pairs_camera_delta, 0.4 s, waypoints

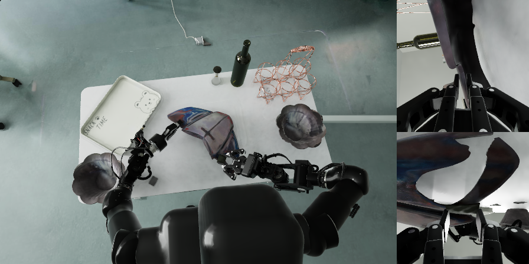R 106 122 1095, -75 -18 64, -40 89 -22, 38. L -89 -39 1161, 66 -64 40, -21 35 91, 15. Camera 1166, -1 -31 -95

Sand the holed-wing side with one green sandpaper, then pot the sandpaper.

R: position x=+20 y=-25 z=+10 rotation rx=-3.4 ry=-1.0 rz=+7.7 grip=-38 | L: position x=-1 y=+7 z=+8 rotation rx=-0.8 ry=-1.2 rz=+0.9 grip=-15
